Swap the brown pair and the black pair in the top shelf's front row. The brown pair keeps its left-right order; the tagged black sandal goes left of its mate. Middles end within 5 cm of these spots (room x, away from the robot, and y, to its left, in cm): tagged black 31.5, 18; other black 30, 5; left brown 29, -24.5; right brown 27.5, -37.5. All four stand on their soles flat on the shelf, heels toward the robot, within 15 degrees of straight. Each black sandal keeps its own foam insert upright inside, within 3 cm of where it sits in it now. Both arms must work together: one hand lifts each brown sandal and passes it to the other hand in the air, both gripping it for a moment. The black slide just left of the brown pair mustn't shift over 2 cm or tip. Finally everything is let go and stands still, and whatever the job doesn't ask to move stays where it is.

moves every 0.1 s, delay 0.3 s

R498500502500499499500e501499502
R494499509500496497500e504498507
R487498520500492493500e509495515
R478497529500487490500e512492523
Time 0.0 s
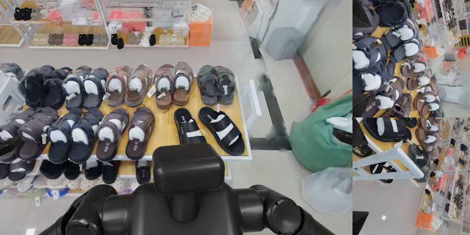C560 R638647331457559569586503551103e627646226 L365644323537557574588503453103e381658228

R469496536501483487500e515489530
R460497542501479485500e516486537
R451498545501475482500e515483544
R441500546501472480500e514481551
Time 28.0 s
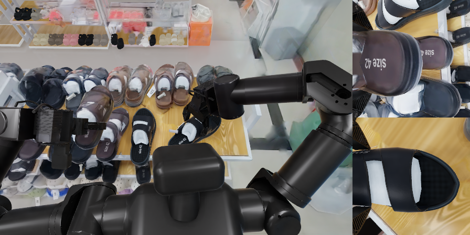C560 R518691345487599489566500424092e593591313 L418670341505586550400500509089e372641258

R487504499500484500490
R487504498500484499490
R486504498500484499490
R486504498499483500490
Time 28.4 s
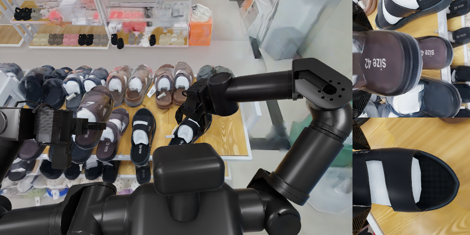C560 R513693344490599486582500443092e589593317 L418670341505586550400500509089e372641258

R486505499499483500490
R487505500500484500490
R486505498500484500490
R486504499500484500490
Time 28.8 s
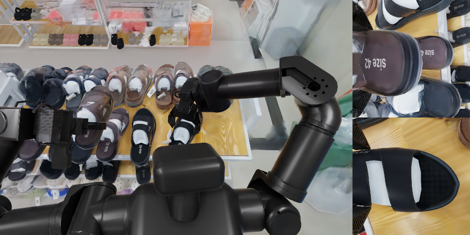C560 R507694343494599484593500464092e583595321 L418670341505586550400500509089e372641258

R486504499500483500490
R488505499500486500490
R490506499499489500490
R495508499499493499490
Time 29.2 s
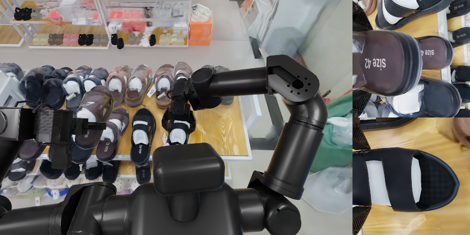C560 R502695343498599484599500487092e577598324 L418670341505586550400500509089e372641258

R498509500
R500508500e503511505
R501506500e506511504
R500504499500500501514
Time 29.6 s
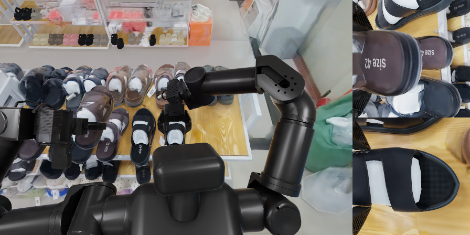C560 R498697342500599483600500501092e572601327 L418670341505586550400500509089e372641258

R500502499500500501512
R501499500500500500510
R501498500500500500506
R501493501
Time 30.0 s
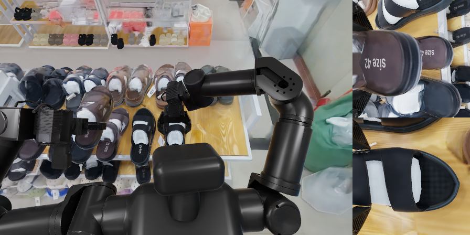C560 R498699342500599483600500501095e573604328 L418670341505586550400500509089e372641258

R501490502
R501487503e504500499
R501486503
R501486502
